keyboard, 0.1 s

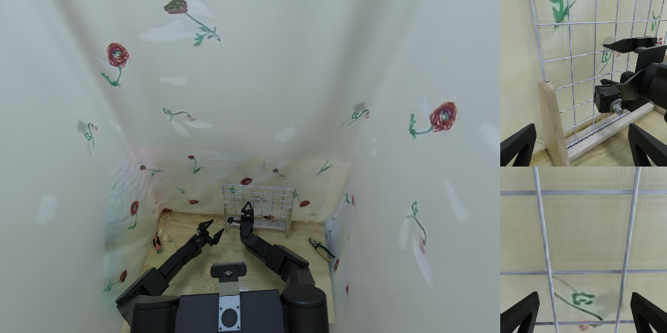R -21 1141 699, 9 0 100, 0 -100 0, 75. L -184 1134 586, 65 3 76, 76 -1 -65, 76. Camera 1347, -1 75 66, 100 1 0

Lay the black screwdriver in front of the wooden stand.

R> s1
